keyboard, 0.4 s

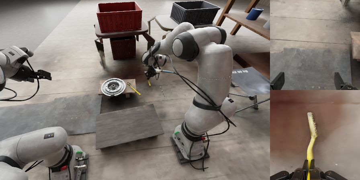R 138 775 783, -20 98 -4, 97 20 15, 8. L -522 426 418, -7 87 48, 99 -1 16, 89. Camera 821, 0 78 63, 100 0 0

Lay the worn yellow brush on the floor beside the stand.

R> d3 f23 w10 x8
